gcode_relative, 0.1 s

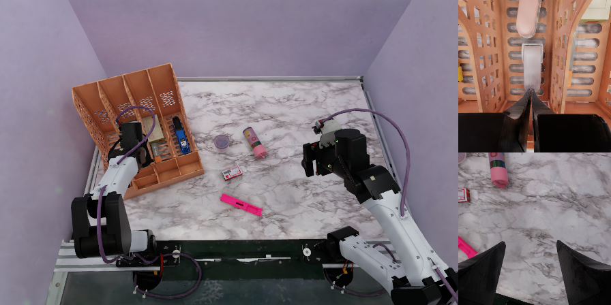R 245 -220 202, 72 24 -65, 32 -95 0, 67. L 315 350 61, 54 21 -81, 35 -94 -1, 0. Camera -146 58 961, 48 -2 -88, -2 -100 2

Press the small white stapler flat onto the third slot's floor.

T1 G91 G1 X0.0 Y0.0 Z0.0 A0.0 B0.0 C0.0 S67.2
T2 G91 G1 X-0.4 Y-0.3 Z2.5
